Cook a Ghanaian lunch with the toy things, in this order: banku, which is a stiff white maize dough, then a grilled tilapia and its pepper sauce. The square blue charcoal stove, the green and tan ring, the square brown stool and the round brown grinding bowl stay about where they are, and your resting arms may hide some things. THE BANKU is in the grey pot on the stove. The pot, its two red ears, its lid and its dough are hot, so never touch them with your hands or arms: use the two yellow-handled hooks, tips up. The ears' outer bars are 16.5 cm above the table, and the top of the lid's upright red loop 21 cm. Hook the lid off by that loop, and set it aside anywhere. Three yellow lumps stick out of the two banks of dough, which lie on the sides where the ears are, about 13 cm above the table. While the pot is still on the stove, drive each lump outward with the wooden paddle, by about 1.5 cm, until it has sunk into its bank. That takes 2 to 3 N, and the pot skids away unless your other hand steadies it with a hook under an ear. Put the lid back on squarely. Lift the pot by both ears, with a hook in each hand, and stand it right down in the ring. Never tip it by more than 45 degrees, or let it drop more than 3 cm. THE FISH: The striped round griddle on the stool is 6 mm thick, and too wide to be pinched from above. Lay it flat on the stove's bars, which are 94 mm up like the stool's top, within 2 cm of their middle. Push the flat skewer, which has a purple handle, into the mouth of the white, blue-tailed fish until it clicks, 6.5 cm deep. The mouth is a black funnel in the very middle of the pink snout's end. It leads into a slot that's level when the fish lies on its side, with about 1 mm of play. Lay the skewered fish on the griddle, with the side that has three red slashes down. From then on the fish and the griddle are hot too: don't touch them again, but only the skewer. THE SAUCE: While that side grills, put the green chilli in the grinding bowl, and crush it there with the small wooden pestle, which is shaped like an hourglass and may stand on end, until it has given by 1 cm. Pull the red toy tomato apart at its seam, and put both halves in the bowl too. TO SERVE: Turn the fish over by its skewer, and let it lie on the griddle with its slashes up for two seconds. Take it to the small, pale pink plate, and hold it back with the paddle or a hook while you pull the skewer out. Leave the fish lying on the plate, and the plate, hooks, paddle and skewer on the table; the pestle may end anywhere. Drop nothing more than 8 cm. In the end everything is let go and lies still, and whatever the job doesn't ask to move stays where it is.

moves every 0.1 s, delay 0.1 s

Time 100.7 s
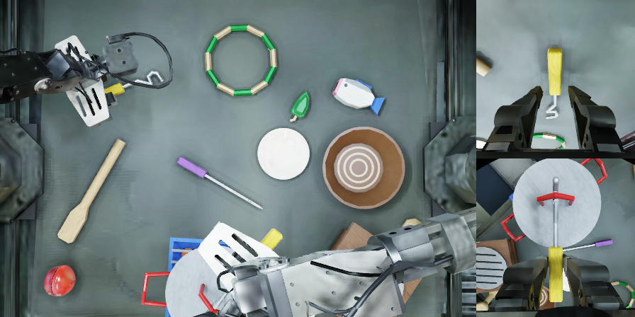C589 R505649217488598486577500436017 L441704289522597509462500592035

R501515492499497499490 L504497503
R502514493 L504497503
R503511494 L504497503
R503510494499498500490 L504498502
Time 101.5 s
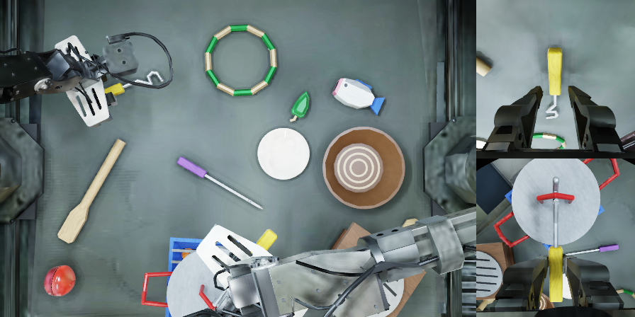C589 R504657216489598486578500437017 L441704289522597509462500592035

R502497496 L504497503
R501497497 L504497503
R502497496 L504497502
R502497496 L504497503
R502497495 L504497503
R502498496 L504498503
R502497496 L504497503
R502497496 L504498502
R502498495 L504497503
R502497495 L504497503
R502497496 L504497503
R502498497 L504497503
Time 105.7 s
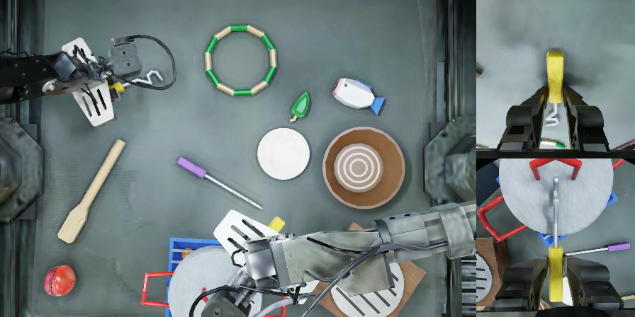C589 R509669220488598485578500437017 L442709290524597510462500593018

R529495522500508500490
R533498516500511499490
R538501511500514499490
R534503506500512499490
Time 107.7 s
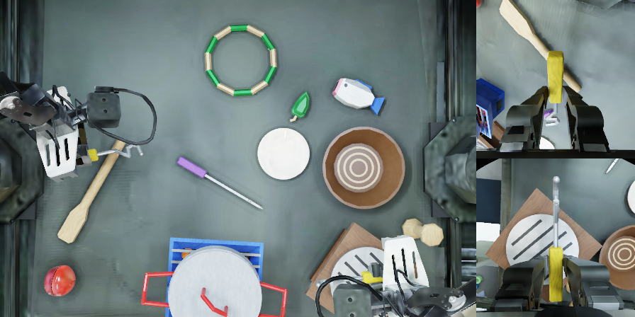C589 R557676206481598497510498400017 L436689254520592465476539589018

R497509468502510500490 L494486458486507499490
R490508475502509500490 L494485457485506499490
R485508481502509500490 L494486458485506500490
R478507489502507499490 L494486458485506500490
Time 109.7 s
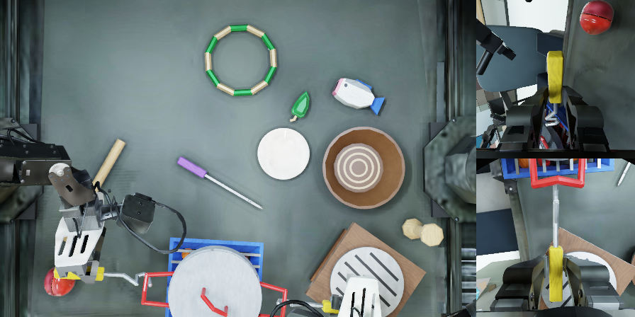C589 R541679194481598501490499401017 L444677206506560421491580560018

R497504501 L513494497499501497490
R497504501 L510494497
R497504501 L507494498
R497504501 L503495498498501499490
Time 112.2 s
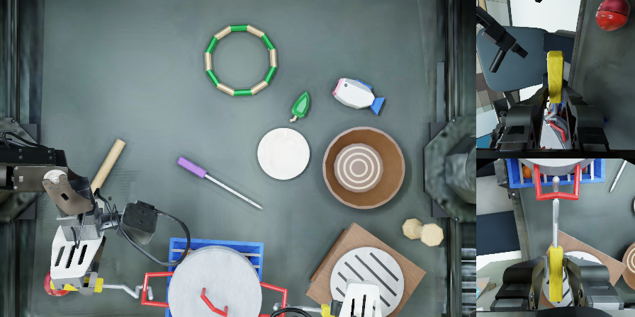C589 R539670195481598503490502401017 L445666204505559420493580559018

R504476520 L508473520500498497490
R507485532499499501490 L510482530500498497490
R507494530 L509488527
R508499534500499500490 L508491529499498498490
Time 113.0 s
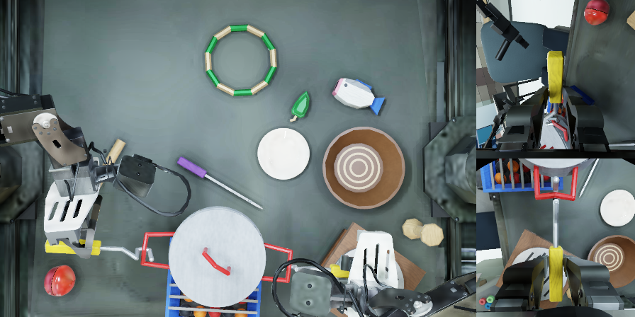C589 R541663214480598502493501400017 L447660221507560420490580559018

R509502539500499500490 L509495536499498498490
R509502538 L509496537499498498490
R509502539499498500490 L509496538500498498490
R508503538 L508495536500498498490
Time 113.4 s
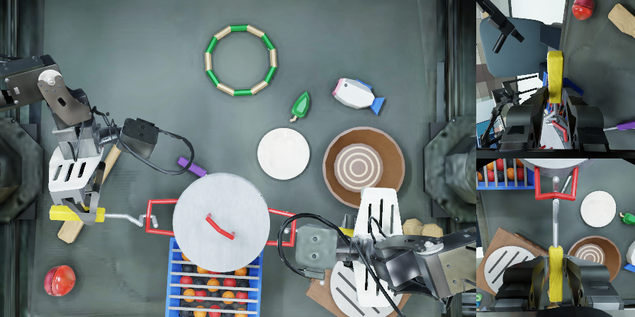C589 R543663230480598502496501400017 L448660235509559420489580558018

R509505539 L508496536
R509505538500499499490 L508497538500498498490
R508505536 L508497536500498498490
R508506536 L507499537500498498490
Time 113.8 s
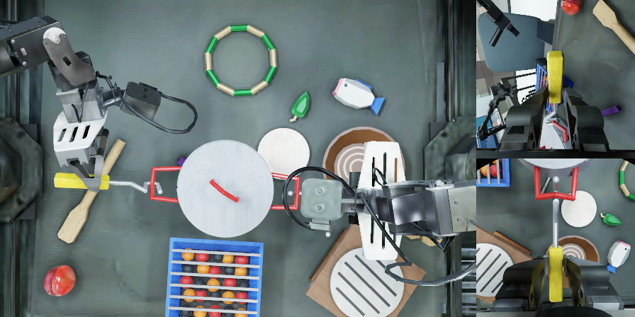C589 R545663245480598502498501400017 L450660247511559420487580558018

R507508537499499499490 L507500538500498497490
R507508534 L507500535500498497490
R507511534498500499490 L507501535
R507514534498499499490 L507502536501499498490
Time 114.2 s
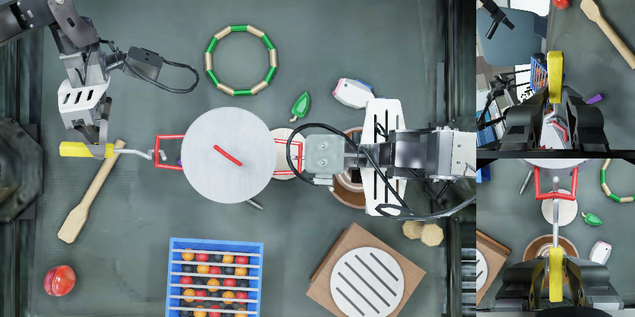C589 R546664256480598501500501400017 L451662257513559420486581557018

R506514532 L506502533
R506516532498500498490 L506504534500498498490
R506517533498499498490 L506506536501498498490
R506516530 L506505533501498498490
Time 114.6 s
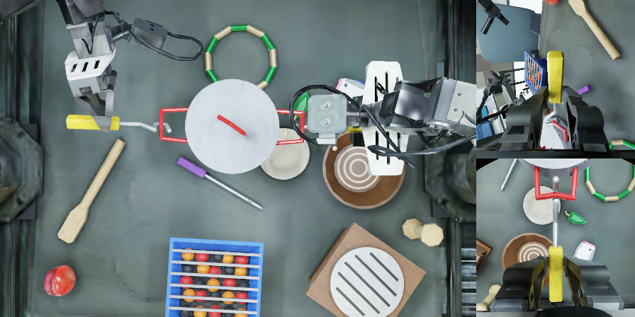C589 R547667269480598501502501400017 L452665268514559420485581557018

R504515531498500499490 L506506533501498497490
R502513533499499500490 L505507534500498497490
R501511531 L505506532
R501511532499500501490 L505506533
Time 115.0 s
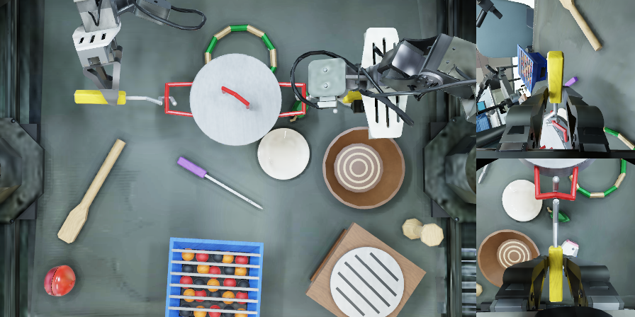C589 R549672283481598500504501400017 L454669280516559421484581556018

R500512534 L505507535501499498490
R501511531499500501490 L505506532
R501512532499500501490 L504506532501498498490
R501513533 L505507534502499497490
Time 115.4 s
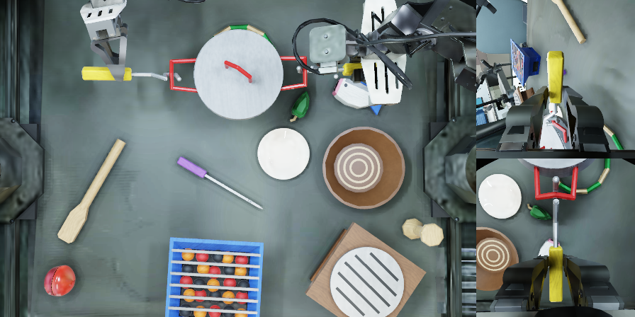C589 R550676295481598500506501400017 L455674290517559421482581556018

R501512530499500501490 L504505531501499497490
R501513526 L504507528502498497490
R500515521499499501490 L504509524502499497490
R500514518 L503508521502499497490
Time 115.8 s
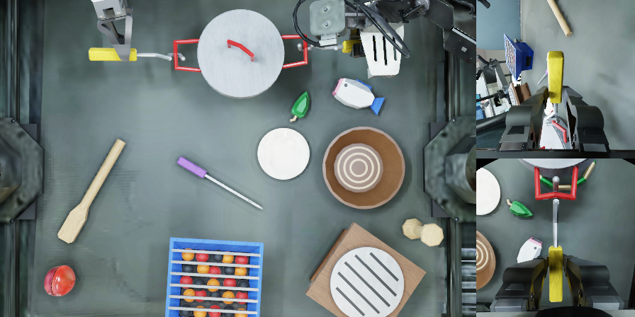C589 R550680304481598500507501400017 L456678298518559421482581556018

R500513510 L502507515
R499513503498501501490 L501507509501499498490
R500513499 L500505506
R501513497 L501503505
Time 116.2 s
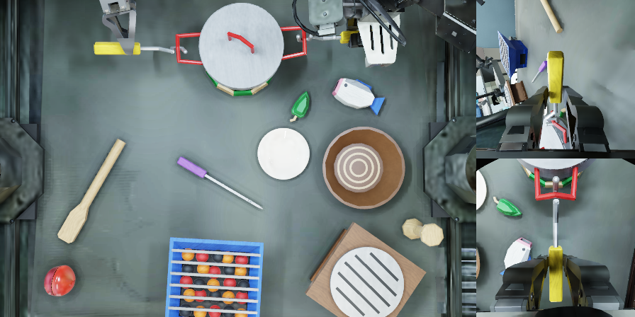C589 R550684309481598500508501400017 L456683301519559421481581556018

R501513495 L500503503
R502513494497500499490 L499503503
R502511494 L499502502
R502508494 L499499502
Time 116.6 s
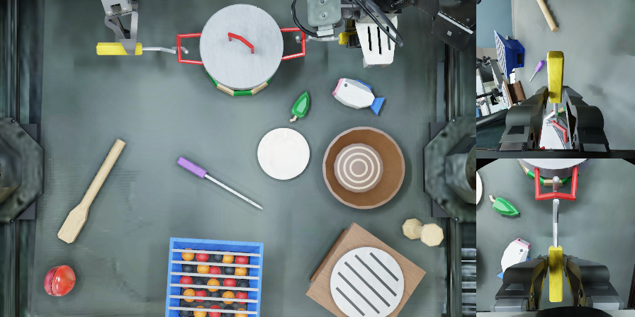C589 R551687309481598499508501400017 L456685301519559422481580556018

R502506495 L499497503
R500503496 L500495501
R498501496499501501490 L500494500500501498490
R499501496 L501493501
R499501496 L500494500
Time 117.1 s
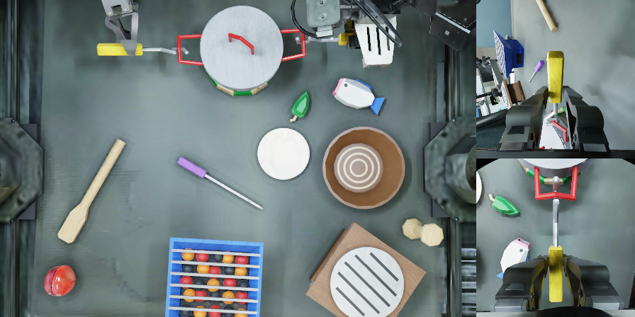C589 R551687309481598499508500400017 L456686301519559422481581556018

R499501495 L501494501
R499501495 L501494501
R499501495 L501494501
R499501495 L501494501
R500501495 L501494501
R500502495 L501494501
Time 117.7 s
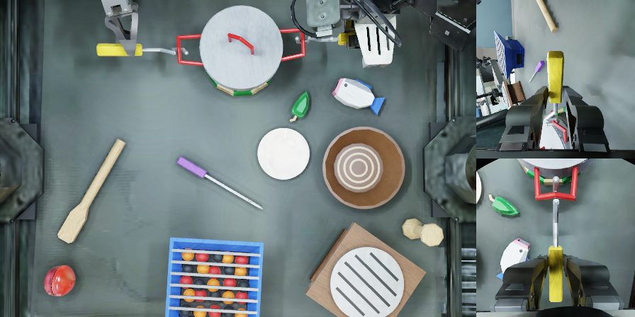C589 R551688309481598499508500400017 L456686301519559421481581556018

R500501496 L501494501
R500501496 L502493501
R500501496 L501495501
R500501496 L501495501
R500501496 L502494501
R500501496 L501495501
R502507494498500500490 L503500500
R506515492 L504505498
R505517494 L504510498
R503517497 L502512498
R501520499 L501516499
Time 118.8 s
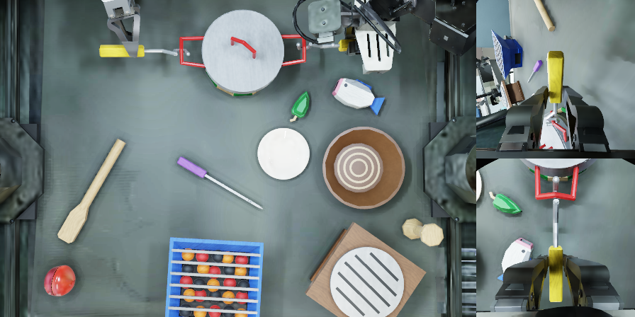C589 R552692307480598498508500400017 L457689301520559422482581556018

R501524500 L500518500
R500524500 L499519500500500500490
R501522500 L498517500
R501520500 L498514501500499500490
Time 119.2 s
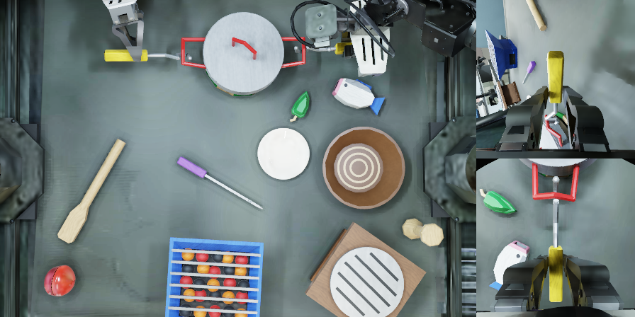C589 R551698307480598498508500400017 L457695301520559422482581556018

R501517500499499498490 L498511501
R501514500 L498508501
R502513499 L497508502500499499490
R502511499 L498506502
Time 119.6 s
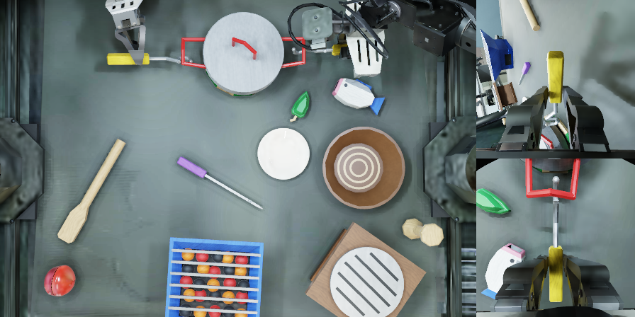C589 R551702308481598498508500400017 L457699301520559422482581556018

R502508498 L498503502
R502506498 L498500502
R500503499499499500490 L499498501
R499502500500499500490 L500498500
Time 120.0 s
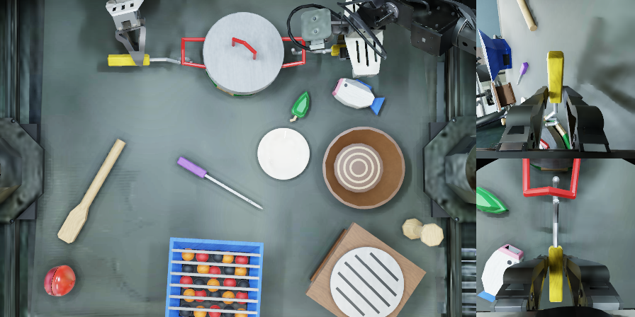C589 R551703308481598498508500400017 L456700301520559422482581556018

R499501500 L500498499
hold
L501498501
L501497501
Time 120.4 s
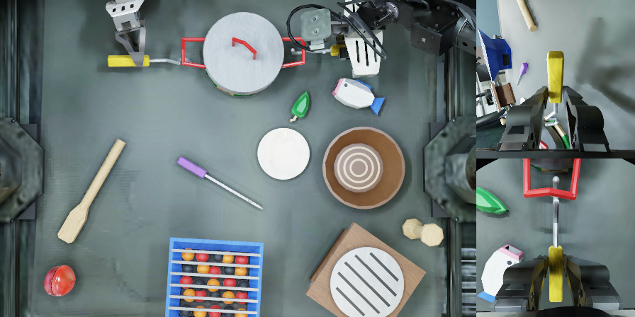C589 R551703308481598498508500400017 L456701300521559422481581556018

L501497501
L500497501
R499501501 L500497501
L501497501
L500497501
L500497501
L500497501
L500497501
L500497501
L500497501
R514499500 L486494503501501499490
R530499500 L472491505
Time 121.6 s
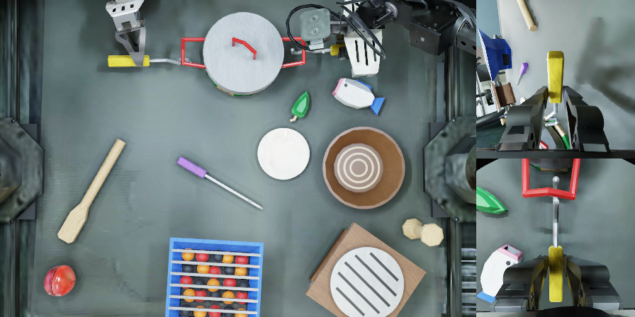C589 R551703308481598498510500400017 L455701300520559421482581556018

R535499499500503500490 L469489507
R530490508500504501490 L474484508506499498490
R522479516501503502490 L479480505510500497490
R516482513 L487483504509501497490
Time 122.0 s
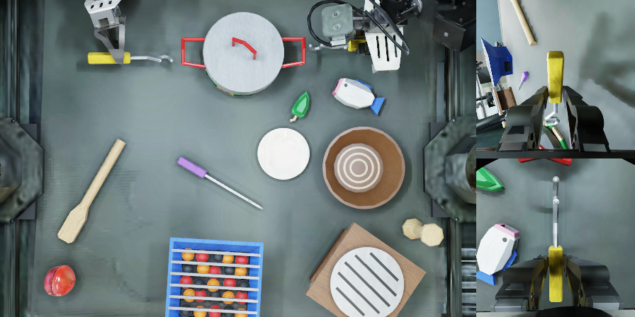C589 R561701311480598499509501400017 L446698301520561424482579559018

R505489523502503502490 L493491503510501498490
R495496531503503502490 L496497502513502498490
R492501539503504502490 L498499501515502497490
R495502529502504501490 L500498500511502498490
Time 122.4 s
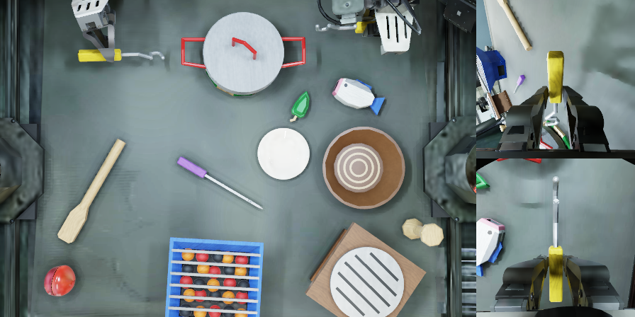C589 R560698321478598502506504400017 L444697302521570432484571569018

R502516514498503499490 L500500501514502498490
R507529502494502497490 L499501503519503497490
R508534498495502497490 L499502504523503496490
R507533496497502498490 L498503504523503496490
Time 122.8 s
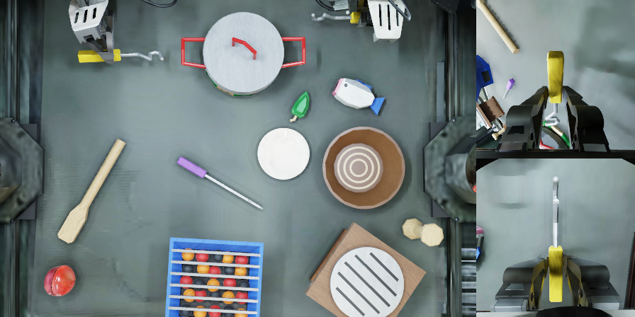C589 R560704324480598500504501400017 L443698303521580443487560579018

R505522496 L497503504523503497490
R505512495 L497503505523502497490
R503504497499500500490 L498503505523502497490
R501501498 L498504505523503496490
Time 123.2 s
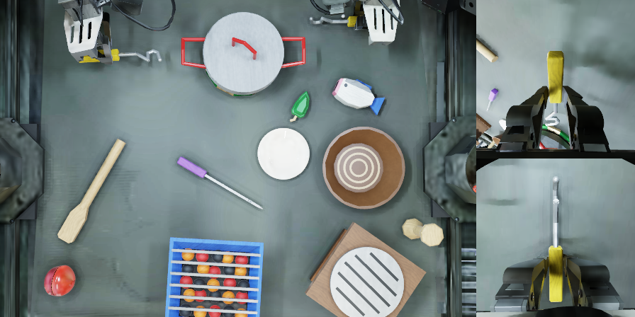C589 R561709324481598500504500400017 L442700304523592469491534594018

R501502498 L497504505523503496490
R501502498 L498504505523502497490
R502502498 L498508504520502498490
R501501499 L499511504517502498490
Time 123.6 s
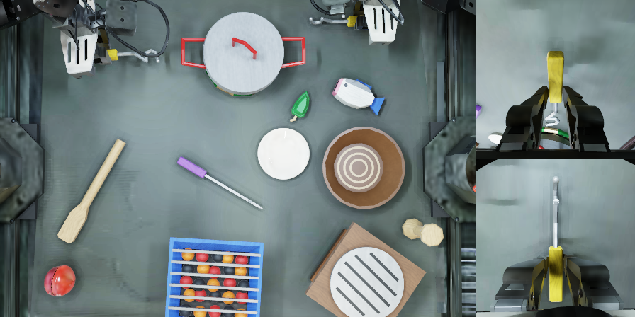C589 R561709324481598500504501400017 L441702305525597493495509599018

R501501498 L499512503510501498490
R501502498 L500510502505500499490
R502502498 L500509501
R502502498 L500510500
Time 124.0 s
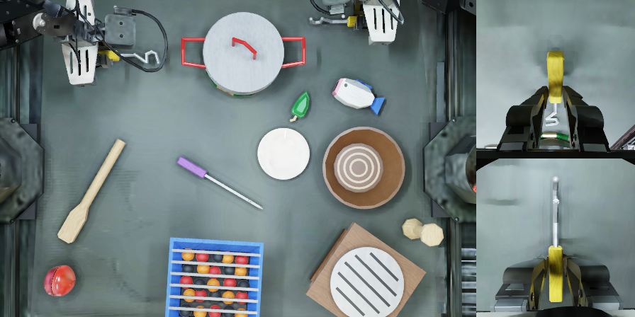C589 R561709324481598500504500400017 L441705306527596501495500600018

R502502498 L500511499
R502502498 L500511499
R501502498 L500510499
R501502498 L500507499
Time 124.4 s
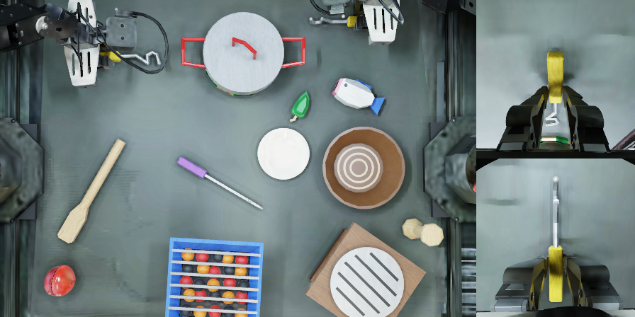C589 R561709324481598500504500400017 L441708306527596502495500600018

R501501499 L500505499
R501502498 L500504499
R502502498 L500503500
R501502498 L500503500
R501502498 L500502500
R502502498 L500502501
R502502498 L500502500
R501501499 L500502501
R501502498 L500502500
R502502498 L500502501
R502502498 L500502501
R501502498 L500502500
R501502498 L501502501
R502502498
R502502498 L500502501
R502502498
R502502498499501500520 L500502500500500501519
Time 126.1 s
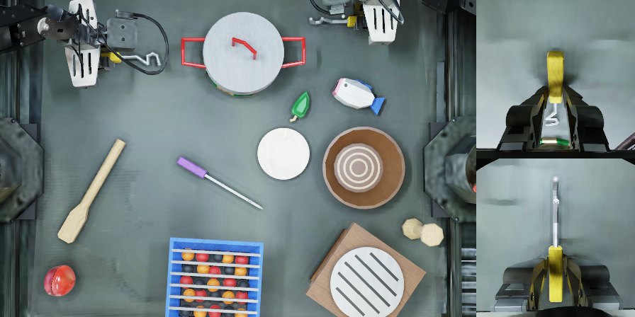C589 R561709324481598500504500400017 L441709305527596501495500600018

R502502498499501500520 L501502501500500501519
R501501498499501500516 L500502500500500501515
R502501498 L500502501
R502501498 L501502500
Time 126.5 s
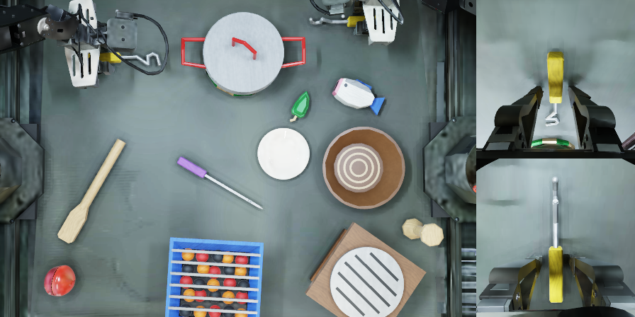C589 R560710324480598499504500400036 L440709305526596501496500600035

R502501498 L501502500
R502501498 L501502500
R502501498 L501502500
R502501498 L500502501
R502501499 L500502501
L500502501
L501502501
L500502501
R500477495501500500495 L507477499499500499491
R499455490501501501495 L512454496498500498491
R500448474501502500500 L524443488494499497494
R502452462500504499500 L531446480490499496500
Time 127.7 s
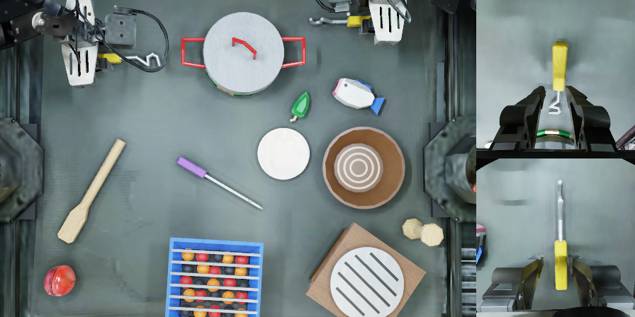C589 R562699321480598499501499400031 L443698303527596497494505600027

R502464456499503498500 L532458476487499496500
R503473458499503498500 L531467477487498496500
R503477461500504498500 L530473478487497497500
R502485474 L522482486492498498500
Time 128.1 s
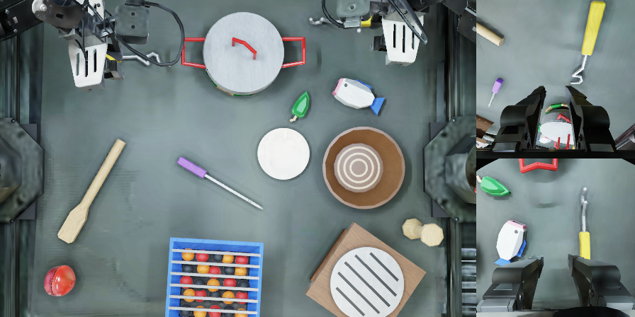C589 R563688307482598500495499400031 L453686294531593481492522597026

R502486473500502499500 L523485485492499498500
R503485469500503499500 L527483483490498497500
R502482462500503499500 L531479478488497496500
R501488473 L522486486492498497500
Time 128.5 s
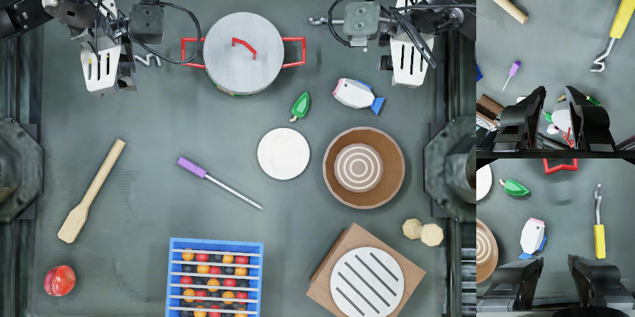C589 R564681297483598501490499400031 L461681287534589471491534594026

R502491473499502498500 L523488485491499497500
R503491468499504498500 L528487481489498497500
R503488461499504498500 L532484477487497496500
R503490459499503498500 L534486475486497496500
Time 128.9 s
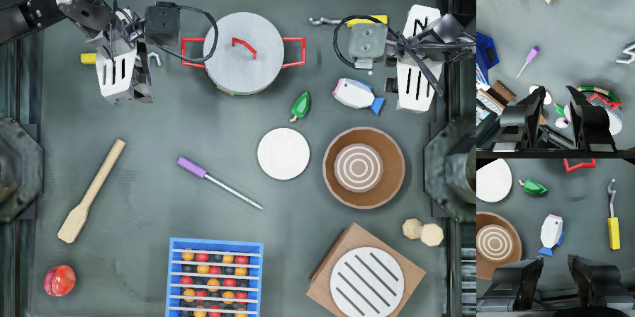C589 R565677287484599501485498401031 L468677280538584460490546588026

R504492459500504498500 L534488475486497496500
R504493459500504497500 L534489476486497496500
R504495459500503497500 L534491476487497496500
R504497459500503497500 L535493475487497496500
